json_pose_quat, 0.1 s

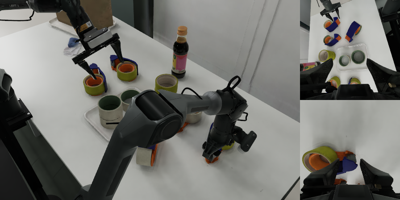R 414 -343 57, 2 5 -100, -98 -18 -3, 58. L 286 36 235, 14 -51 -85, -96 13 -24, 99. Camera -74 -582 749, 48 54 -69, 75 -66 0
{"right": {"position": [0.414, -0.343, 0.057], "rotation": [0.025, -0.770, 0.638, 0.009], "gripper": 0.058}, "left": {"position": [0.286, 0.036, 0.235], "rotation": [0.111, 0.610, -0.743, 0.252], "gripper": 0.099}}

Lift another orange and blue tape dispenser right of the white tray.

{"right": {"position": [0.415, -0.335, 0.102], "rotation": [0.057, -0.767, 0.639, -0.029]}, "left": {"gripper": 0.100}}
